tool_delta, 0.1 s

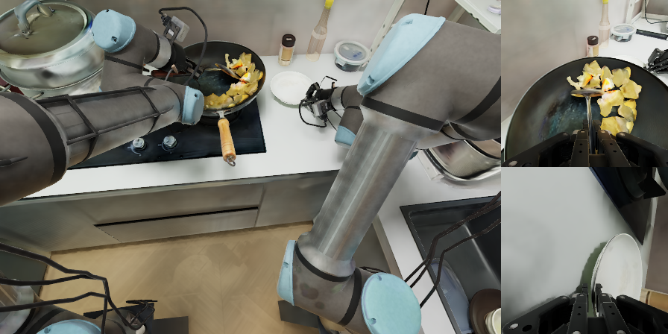R 254 721 703, -41 71 58, -40 -71 58, 12. L -127 538 639, 40 73 55, 74 9 -67, 10. Camera 742, 5 87 49, 100 -6 0

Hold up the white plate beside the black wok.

R500500502500500500488 L500500500500500500490
